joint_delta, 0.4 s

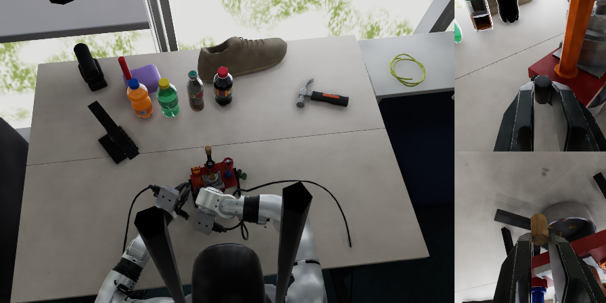R joints -86 -16 74 10 -28 16 90, 301 21 71, 28 -12 -95, 43 90 2, 13. L joints -19 51 -26 -10 -45 11 -4, 347 108 79, 80 -54 -25, -56 -83 -2, 13. Camera -27 12 1047, 44 -3 -90, -8 -100 -1

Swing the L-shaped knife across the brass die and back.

R473537515551520563495487 L500500500500500500500487
